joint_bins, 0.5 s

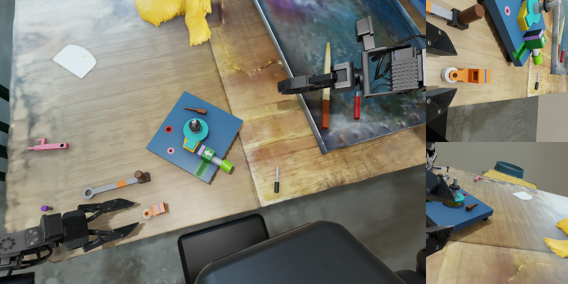R joints 144 -102 -149 -98 -131 60 5, 442 -225 171, 31 82 -48, 18 -55 -82, 35. L joints 44 47 34 -127 21 6 -79, 235 246 53, 6 -82 -58, -100 -8 1, 47. Camera 170 38 709, 31 -8 -95, -25 -97 0

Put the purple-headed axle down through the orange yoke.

128 128 128 128 128 128 128 87 148 166 185 143 123 155 116 119
